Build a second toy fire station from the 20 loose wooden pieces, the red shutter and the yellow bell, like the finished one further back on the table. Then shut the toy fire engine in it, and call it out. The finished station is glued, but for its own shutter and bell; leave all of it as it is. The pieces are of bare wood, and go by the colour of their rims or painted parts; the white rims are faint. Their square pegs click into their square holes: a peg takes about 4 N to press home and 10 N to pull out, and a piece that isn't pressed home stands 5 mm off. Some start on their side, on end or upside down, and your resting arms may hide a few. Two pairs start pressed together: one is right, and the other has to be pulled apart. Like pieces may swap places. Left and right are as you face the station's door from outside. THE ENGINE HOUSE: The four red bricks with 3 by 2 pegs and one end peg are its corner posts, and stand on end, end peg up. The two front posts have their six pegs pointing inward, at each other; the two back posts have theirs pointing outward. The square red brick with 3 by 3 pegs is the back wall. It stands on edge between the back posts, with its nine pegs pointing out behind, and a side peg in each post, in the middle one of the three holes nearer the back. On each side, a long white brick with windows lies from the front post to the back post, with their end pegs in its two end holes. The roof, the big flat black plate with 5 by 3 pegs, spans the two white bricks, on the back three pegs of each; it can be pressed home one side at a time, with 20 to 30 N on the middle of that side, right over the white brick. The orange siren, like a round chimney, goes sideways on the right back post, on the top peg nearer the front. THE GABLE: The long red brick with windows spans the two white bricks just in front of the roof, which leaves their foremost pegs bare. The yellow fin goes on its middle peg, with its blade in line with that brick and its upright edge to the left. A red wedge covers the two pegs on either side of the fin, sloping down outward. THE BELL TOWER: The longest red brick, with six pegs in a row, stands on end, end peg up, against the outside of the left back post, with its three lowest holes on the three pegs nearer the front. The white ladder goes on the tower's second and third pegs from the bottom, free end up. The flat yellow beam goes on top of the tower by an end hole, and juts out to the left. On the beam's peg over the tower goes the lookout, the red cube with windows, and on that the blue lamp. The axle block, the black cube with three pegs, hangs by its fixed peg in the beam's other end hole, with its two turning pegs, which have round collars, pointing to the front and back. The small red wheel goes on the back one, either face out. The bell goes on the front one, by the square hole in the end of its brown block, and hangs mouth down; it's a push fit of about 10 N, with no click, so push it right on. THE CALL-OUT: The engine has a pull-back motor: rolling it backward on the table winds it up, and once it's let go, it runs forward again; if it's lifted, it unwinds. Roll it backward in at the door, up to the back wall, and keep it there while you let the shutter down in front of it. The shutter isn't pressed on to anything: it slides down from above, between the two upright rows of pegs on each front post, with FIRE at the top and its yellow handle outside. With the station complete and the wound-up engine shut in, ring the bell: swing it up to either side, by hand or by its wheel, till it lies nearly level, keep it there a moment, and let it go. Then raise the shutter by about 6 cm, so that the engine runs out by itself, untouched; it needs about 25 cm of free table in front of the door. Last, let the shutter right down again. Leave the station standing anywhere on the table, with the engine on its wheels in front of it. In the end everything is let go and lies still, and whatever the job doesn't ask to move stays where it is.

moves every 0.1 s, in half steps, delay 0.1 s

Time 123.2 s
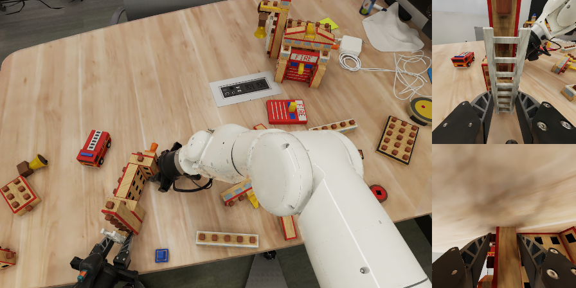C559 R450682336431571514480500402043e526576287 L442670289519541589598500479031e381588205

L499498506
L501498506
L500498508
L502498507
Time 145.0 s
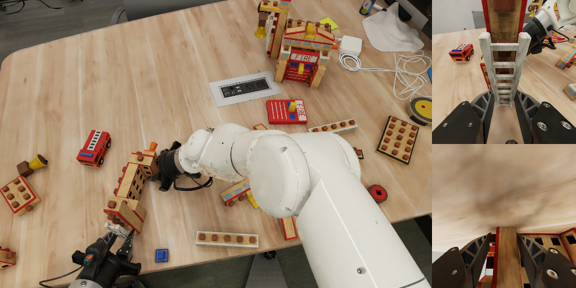C559 R450682337431571513482501402043e526577287 L443670290515555582598501481031e380586205

R503502497
hold
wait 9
R500502498500500500519 L500500502498500500519
R500502498500500500519 L500500502498500500519
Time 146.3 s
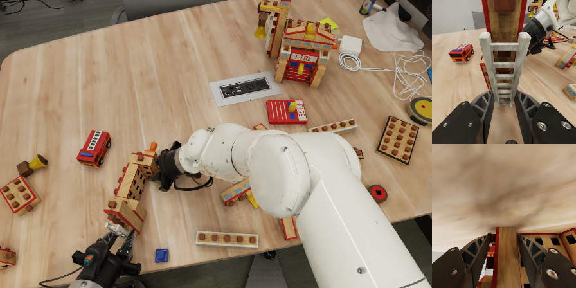C559 R450682336431571513482501402044e526577287 L443670290515555582598501481032e380587205

R500500498500502500516 L500500502500500500516
R499492512 L499506496
R499490512 L498506493
R500494510 L497504495
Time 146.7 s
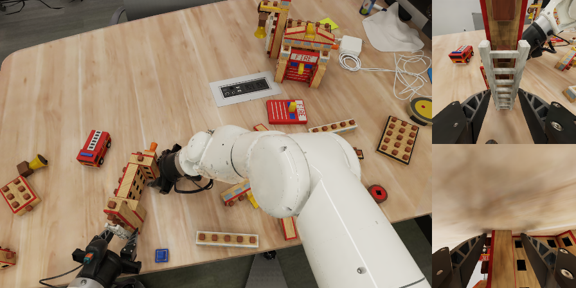C559 R450683335431572512483500402060e526577287 L443669291515554583598501481048e380586205

R501496506 L499504496
R510488500 L499494487
R521480499 L495486476
R535464498 L489474460
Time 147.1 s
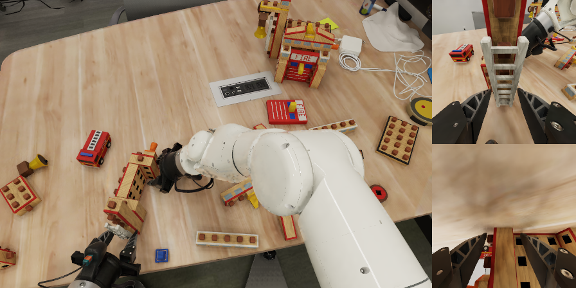C559 R451681335431571513482500402060e527575287 L443669289515555582598501481048e380585203

R547456495 L486466454500502502500
R570450507498508501500 L452474458490514506500
R588450517493514502500 L421484469485524511500
R610450528489522502500 L378490485483528519500
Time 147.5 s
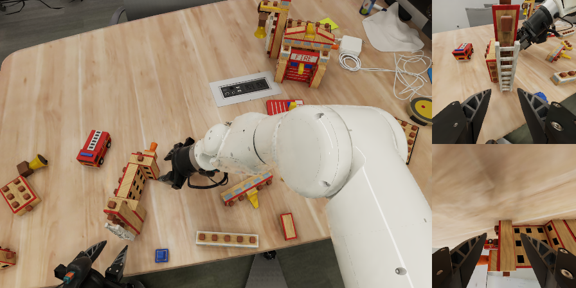C559 R462672335431571514479498402060e535564288 L437665280521560577596502472048e379580188

R618448532487526503500 L363498496480536522500
R624448534486528505500e603458490 L350498501480536524522
R623448536486528505500e605464484 L352500502478536524522
R611450533488524505500 L354500500478536524512
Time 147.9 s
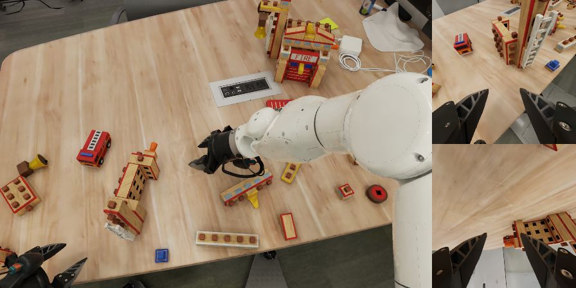C559 R487662342432571520461489408060e553554287 L412666276532575558583508445064e381575174

R602454530491522504500 L356500501480536524500
R585466522491520502500 L358500499478538524500
R568470518493516502500 L360502500476538521500
R544480513495510503500 L370500502479534520500
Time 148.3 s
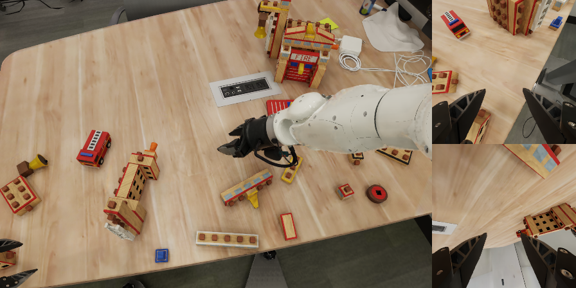C559 R506654347434570525449481416060e566549283 L385668274532589533561507421070e379576183

R533488510496508501500 L379502500481532520500
R516494504 L403500502486526515500e500522562
R506496501e513502497 L420500499489520514500e504524552
Re511504498 L449502500492512508500
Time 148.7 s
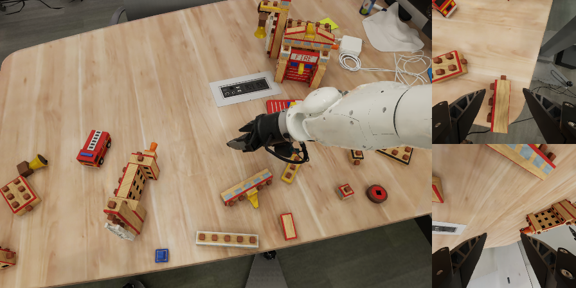C559 R511651349434571526445479419060e570548281 L363668273526595514541502409070e378578197

L467500502495508505500
L483498502498506501500
L491498502
hold
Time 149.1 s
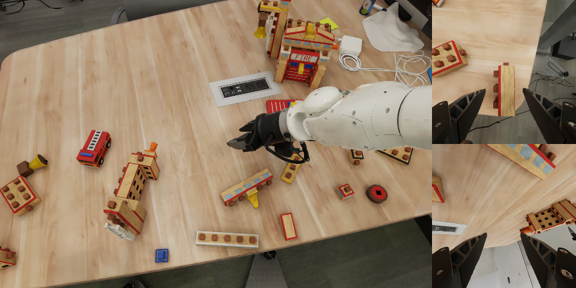C559 R511651349434570526445479419060e571548281 L357669272524597509535500406070e379579202

hold
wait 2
L505516503
L510536502500498502500
L515546499
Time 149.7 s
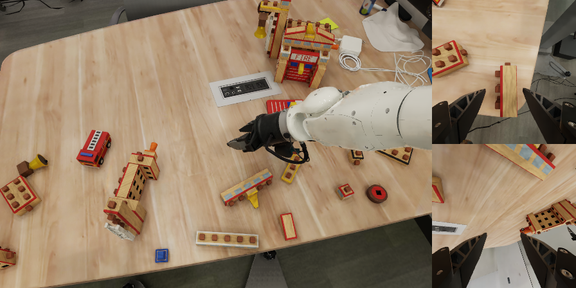C559 R511651349434571526445479419060e571548281 L357670273524597510536501407070e379580203

L515546499
L510536500
L507526498
L504516499
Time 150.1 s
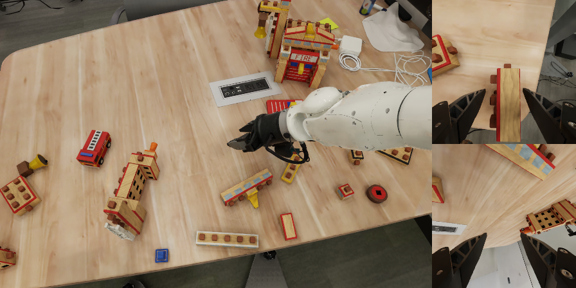C559 R511651349434571526445479419060e571548281 L359678274523597509536500407070e380582205

L502512499
L500506498500500500460
L500504498500500500460
L500502498500500500460
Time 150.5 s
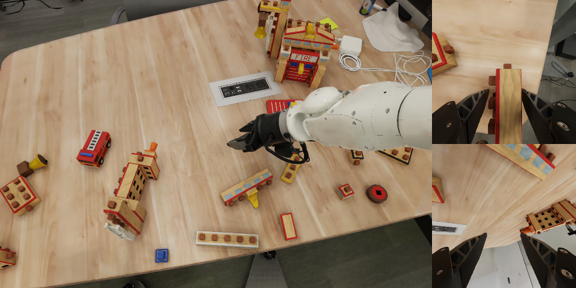C559 R511651349434571526445479419060e571548281 L359680274523597509536500407050e380583205

L500502498500500500460
L502502499500500500460
L502502499500500500460
L502488499
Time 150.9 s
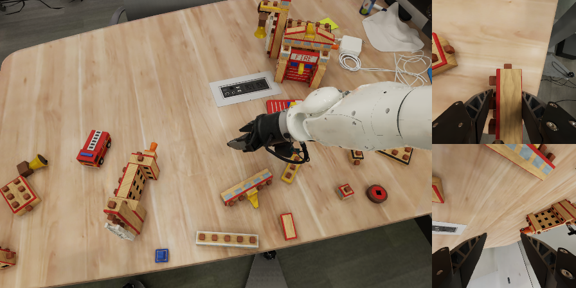C559 R511651349434571526445479419060e571548281 L359680274523597510536501407043e380582205

L500474498
L497446503
L497426505
L498448508
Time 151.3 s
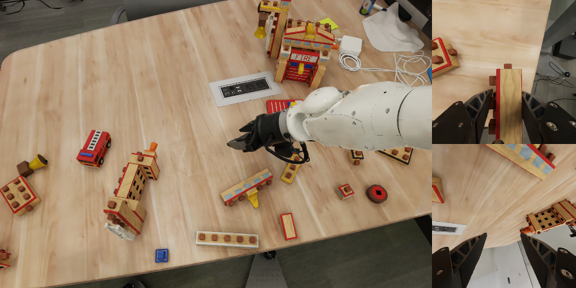C559 R511651349434571526445479419060e571548281 L360673273523597508536499407043e379581203

L498480508
hold
hold
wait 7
R481496491498500500530 L518492510504498491490
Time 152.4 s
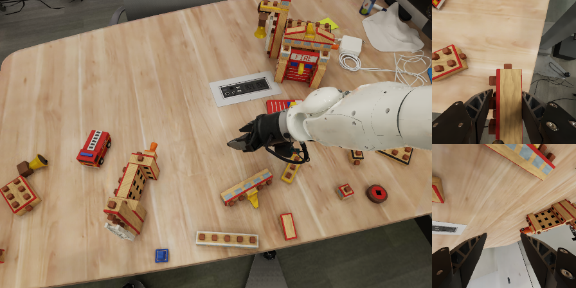C559 R511651349434571526445479419060e570548281 L360669274523597509536500407043e379579201

R465490481494502499530 L538484521509498481490
R434478468490504500518 L564472534514496468490
R415474461488506499500 L582466542518496461490
R395468448484506498500 L596458554521496454490
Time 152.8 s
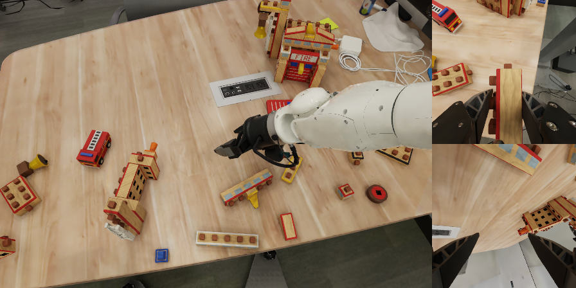C559 R503650344436573524442475423090e568545281 L370664279539590518539501408043e379580201

R388466443482508498500 L607452558523494448490
R381464441482508498500e467480498 L611452559525494446490
R383466439482506498500e467488500 L612452557525494446490
R381462441482506500500 L605458552522496450490
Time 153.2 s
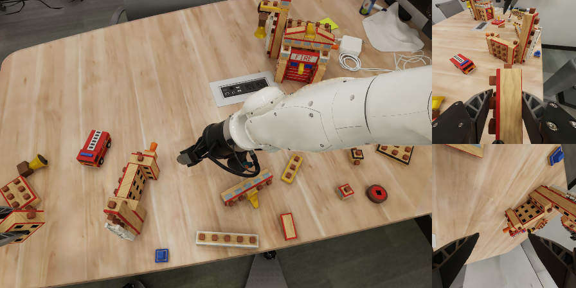C559 R481644333440578518436466431090e560539280 L392653292568564535544502410043e379582203

R383466439482508498500 L597462550521498454490
R382466441482508498500 L579470539517498463490
R383466439482508498500e445504505 L564476532513498470490e508532508
R382466443482508498500e445512507 L544484521509498480490e505526503
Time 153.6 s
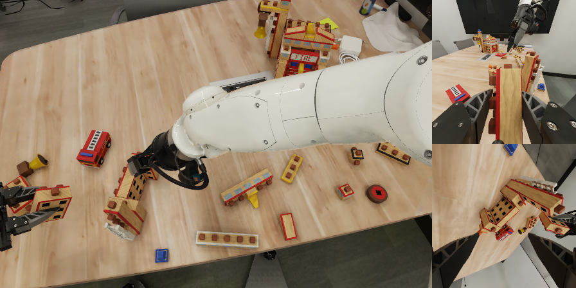C559 R457637320443581511430459442090e548537280 L409645302582535544547501412043e381587206

R381466439480508499500 L534488514506498485490
R390468445484506500500 L515494506502498492490
R401472450486506499500 L508500502
R421480461488506499500e451520501
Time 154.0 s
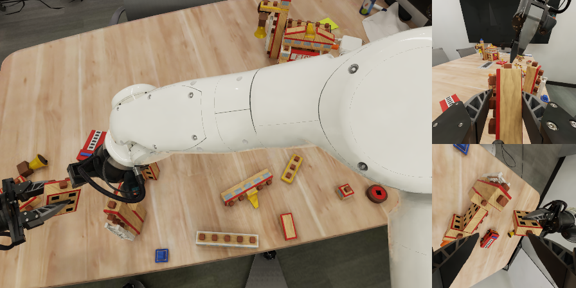C559 R435631309445583503426453452090e535539280 L415642304584527546548500412043e381590207

R434482468490504500500e463522501
R456488479492504500500
R467490484496502501500
R485496494
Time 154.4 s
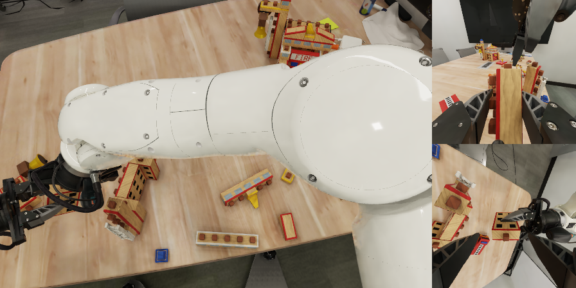C559 R424628303445584500424450458090e528542280 L415642305585526546548500412043e381590207

R495498497
hold
hold
R487518501498500500500
R475538500
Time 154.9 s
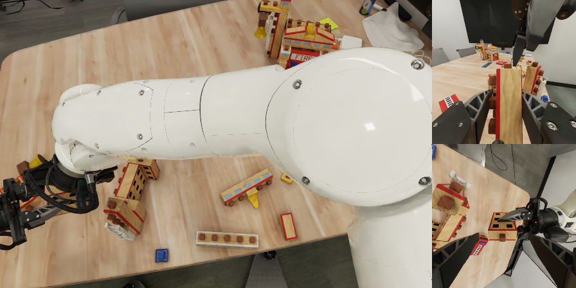C559 R422628302445584499424450458090e526543280 L415642305585526546548500412043e381590207

R471550499499500498500
R473548500
R479536501
R485526501
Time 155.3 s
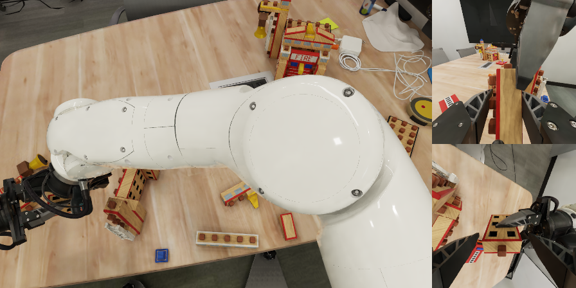C559 R417637302446584498424450459090e520549280 L415642305585526546548500412043e381590207

R491514504e495522505
R493510502e497518505
R496504501498500501460
R498500501500500500460
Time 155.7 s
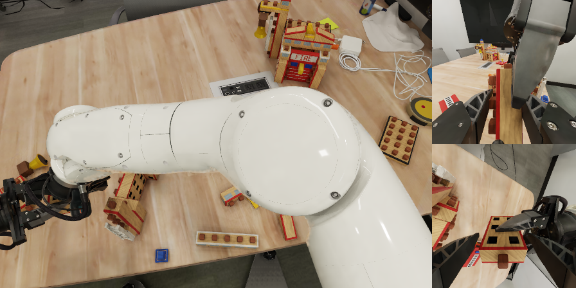C559 R415640302446584498424450459083e518552281 L415642305585526546548500412043e381590207

R498500500500500500460
R500500502500500500460
R500500502500500500460
R500500502500500500460
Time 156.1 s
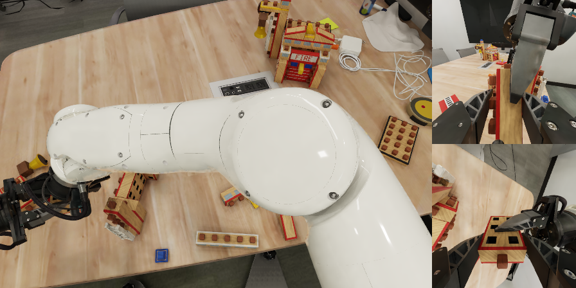C559 R415640302446584498424450459064e518553281 L415642305585526547548500412043e381590207

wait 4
L500500498500502500514
L500500498500502500512
L500500500500500500510
hold
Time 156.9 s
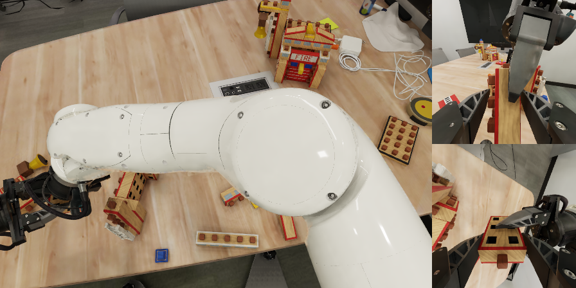C559 R415640302446584498424450459064e518553281 L415643304585526546548500412053e381590207

hold
hold
L484494490
L468490480
R511492513501504496490 L461490484
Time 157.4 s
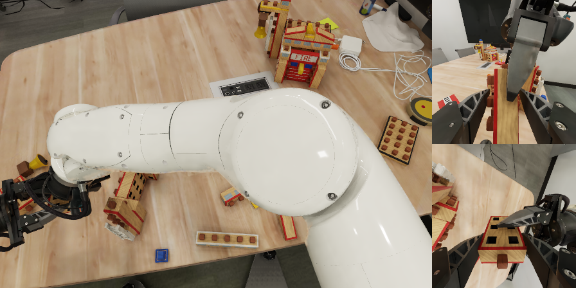C559 R415640302446584498424450459064e518553281 L414642303585526546547500412053e381590206

R524486528502510492490 L470492489
R541472553503516488490 L474492490
R556466569504522484490 L472494487
R581466565506526483490 L478510497
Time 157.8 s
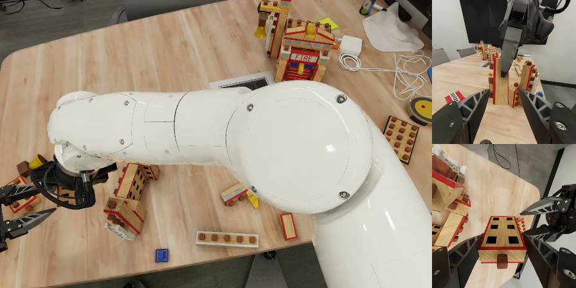C559 R421637309453588503417456465064e521550281 L408640300585526546547500412053e381589205

R601472549507528479490e556466507 L489528504
R619488518506528477490e568466506 L512542511
R617496491503528480490 L525548516
R607530464501528478490 L523540514
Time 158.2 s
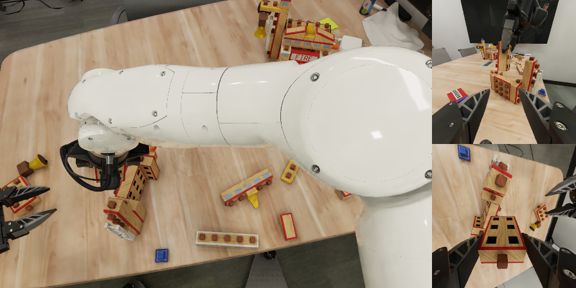C559 R443633317469594515406471483064e530543281 L407645302585526547548501412053e382591207

R594558452504528476490 L515528508
R583580437502526476490 L505516503
R576584438504526476490e491524510 L502508500
R568582440503522478490e486536515 L498506500
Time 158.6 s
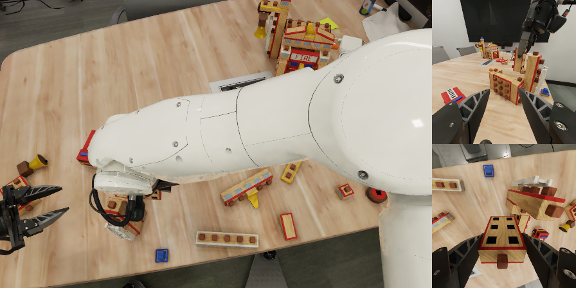C559 R462644309488596524401487504064e534540281 L410649303585526546548500412053e383594210

R558580438498520481490 L500504500
R541568458499514485490 L500504498
R527564472500508490490 L500504498
R513546487
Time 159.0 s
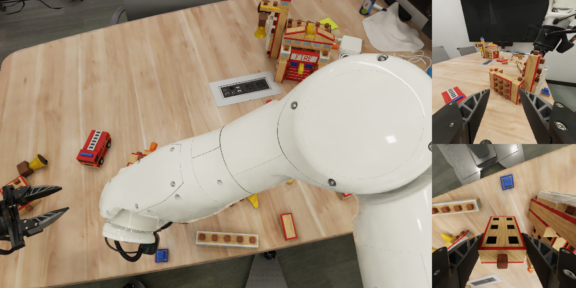C559 R472659299503597526401498517064e530547283 L410650303585526546548500412053e383594210

R508534494
R501516502
R502506500
hold
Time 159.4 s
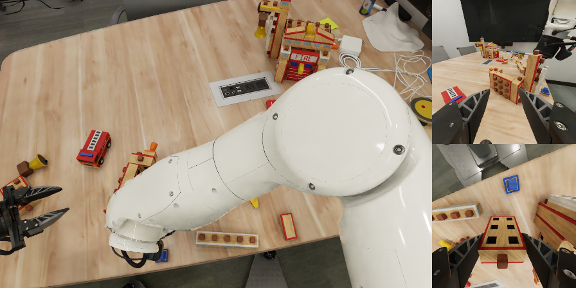C559 R473665298504597525402500518064e528551284 L410650303585526546548500412053e383594210

hold
R502512500
R502522499498500501490
R502522499
R502516500
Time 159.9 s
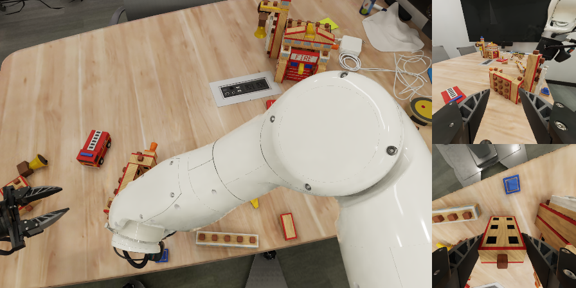C559 R473667298504597525402499518064e528552284 L410650303585526546548500412053e383594210

R502512500
R500510498
R500504500
hold
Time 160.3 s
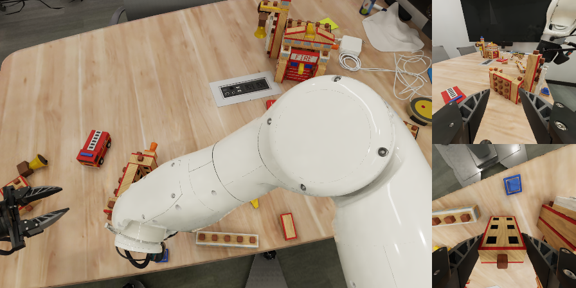C559 R473669298504597524402499518064e528554285 L410650303585526546548500412053e383594210

hold
hold
R500500500500500500519
R500500500500500500519
R500500500500500500517
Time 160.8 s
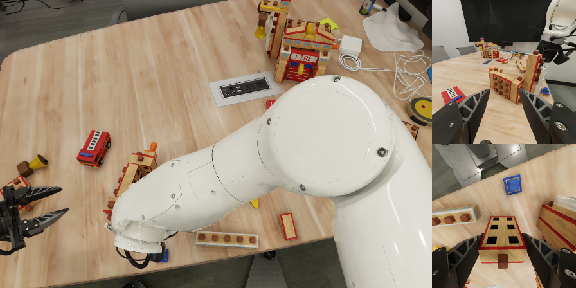C559 R473669298504597524402499518072e528554285 L410650303585526546548500412053e383594210

R500500500
R500500500
R500500500
hold
R500488498
R499474494
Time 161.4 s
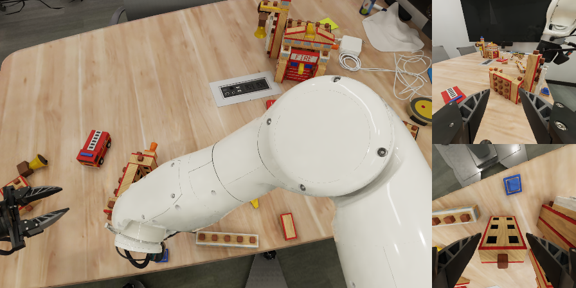C559 R473669298504597525402499518082e528553284 L410650303585526546548500412053e383594210

R499452487
R500438484500502502500
R518436484496522507500
R537440482491538512500
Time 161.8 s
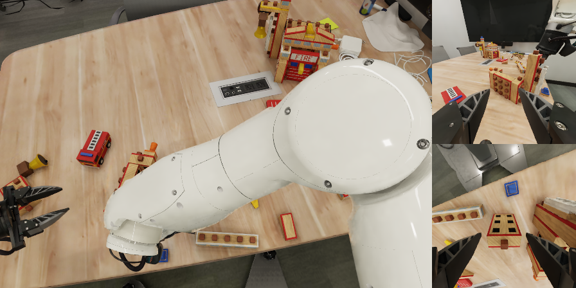C559 R474660295504597524402498522082e532548284 L410650303585526546548500412053e383594210

R554450482486550515500
R562458482485558519500e619512508
R568476481485560521478e631530504
R572494474483558521478
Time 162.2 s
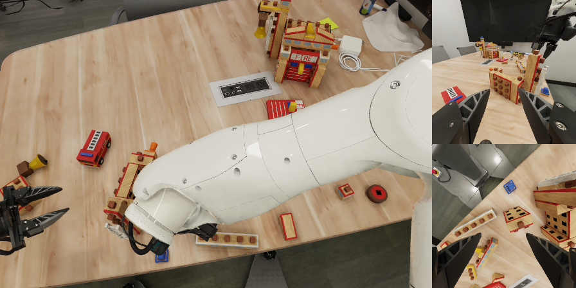C559 R486650293499599515419491557077e552547284 L410650303585526546548500412053e383594210

R567512477483558519488
R562524480483560519500
R550548481483560521500
R539564483483560521500
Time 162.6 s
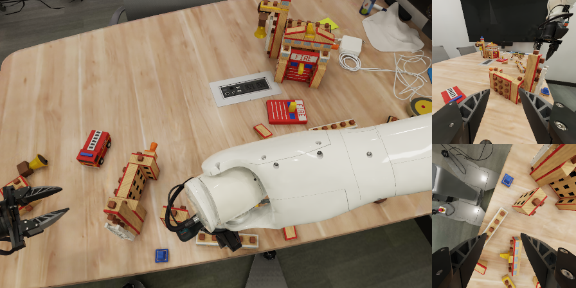C559 R499653290489599507453489587061e575557281 L410650303585526546548500412053e383594210

R533568481482554516500
R530562485484550517500
R525550490489542514500e542538471
R521542489489534510500e528518478
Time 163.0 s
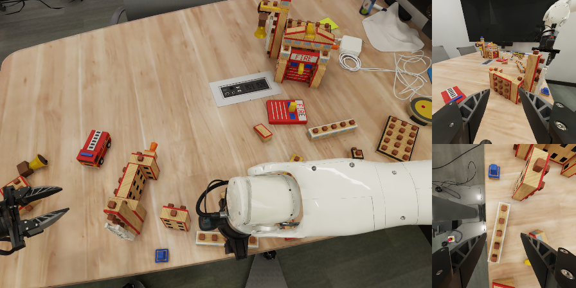C559 R506666288478598503490495599061e589572276 L410650303585526546548500412053e383594210

R514528491492522506500
R512520495495516505500
R505508497498508501500
Re500494502
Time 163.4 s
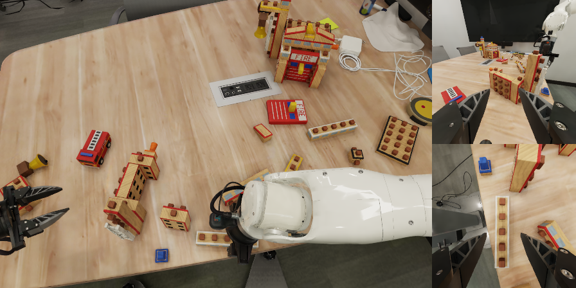C559 R509671286474597502506499600061e593575272 L410650303585526546548500412053e383594210

hold
hold
hold
hold
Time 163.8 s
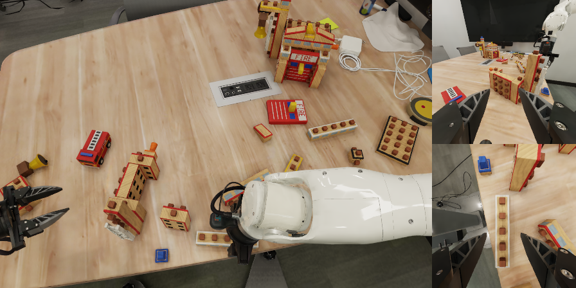C559 R509671286475597502506500600061e593575273 L410650303585526546548500412053e383594210

R494518501
R488538499
R489548495
R491548496
R495538497
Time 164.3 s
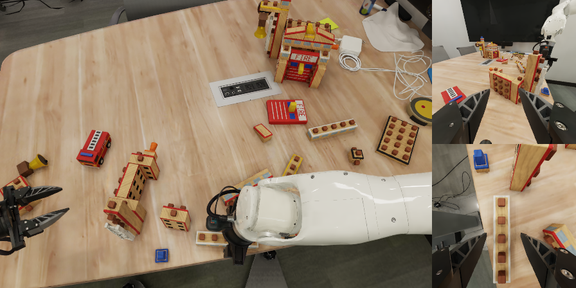C559 R506678287474597502506499600061e589578275 L410650303585526546548500412053e383594210

R497528497e480498514
R498518500e485490513
R501510502
R502504500500500500460
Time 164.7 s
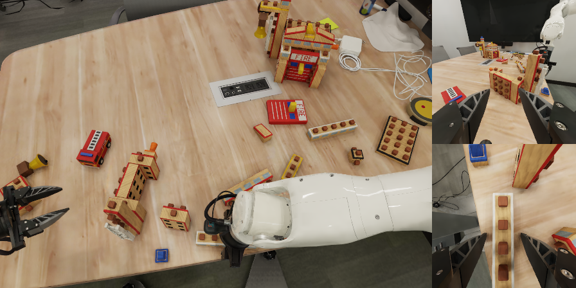C559 R505683286474597502506500600061e586578278 L410650303585526546548500412053e383594210

R500502498500500500460
R500500498500500500460
R500500500500500500470
R500500498500500500470
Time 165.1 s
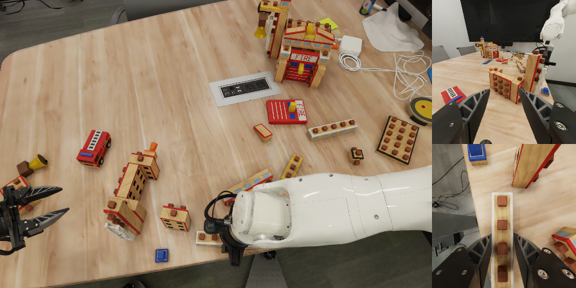C559 R505684286474597502506500600032e586578278 L410650303585526546548500412053e383594210

R502500499500500500470
R500488498
R500474500
R498446501
R497428503
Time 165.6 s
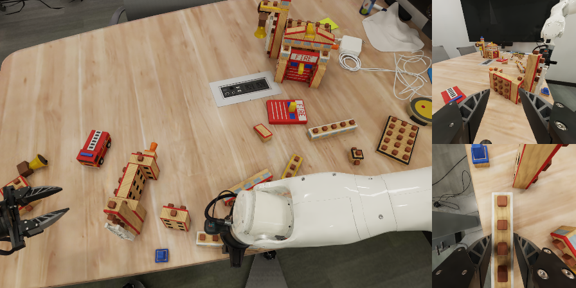C559 R506680286475597501506500600032e587577277 L410650303585526546548500412053e383594210

R495450505e507468496
R497482505e500480502
hold
hold
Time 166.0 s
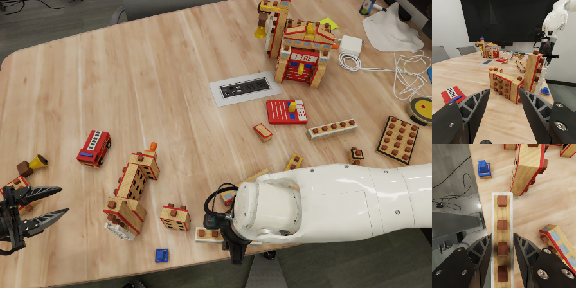C559 R505672286474597502506500600032e589572276 L410650303585526546548500412053e383594210

hold
hold
R495484511 L491506502500490500536
R492468523 L485512503500478500536
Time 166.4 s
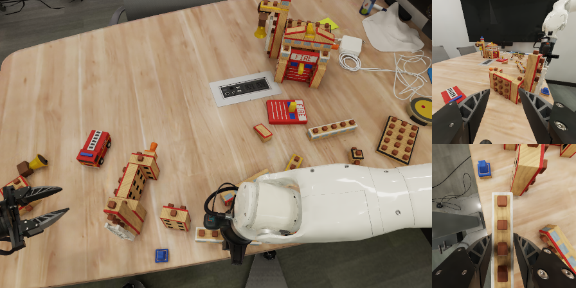C559 R505672286474597502506500600032e589571276 L410650304584526548549500413060e383593209

R489444545502504500490 L476520498500464500522
R487430556 L470524497500454500505
R479414569502506500490e480440506 L464532496498446500500
R476406574502506500490e471432508 L462534495499440498500
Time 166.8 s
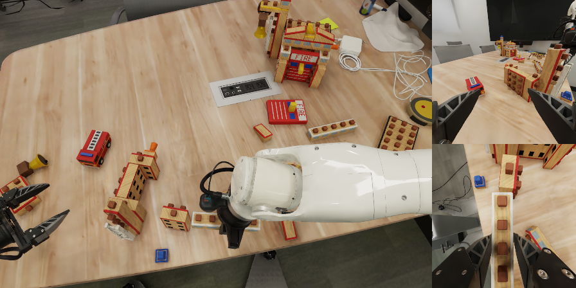C559 R503661294474597501508501600032e587566277 L403655306565526571573502432089e381591199

R444430573504506501490 L464536496499438498500
R413462562502506500490 L464536496499438498500
R393486544500504500490 L466534496500440498500
R389496541500506500490e386490539 L464536496500440498500
